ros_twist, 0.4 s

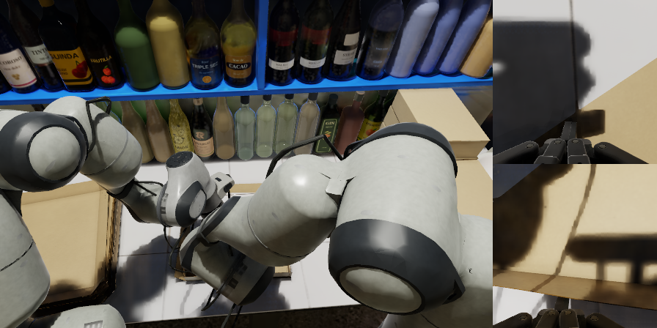R 233 29 36, 5 29 -96, 3 -96 -28, 0. L 395 25 16, -6 -32 -95, 1 -95 32, 0. Camera -110 -21 962, 64 -1 -77, -2 -100 0

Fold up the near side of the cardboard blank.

right_twist: {linear: {x: 0.000, y: 0.000, z: -0.001}, angular: {x: 0.00, y: 0.00, z: 0.00}}
right_gripper: {position: 0.000}
left_twist: {linear: {x: 0.001, y: 0.000, z: 0.000}, angular: {x: 0.00, y: 0.00, z: 0.00}}
left_gripper: {position: 0.000}
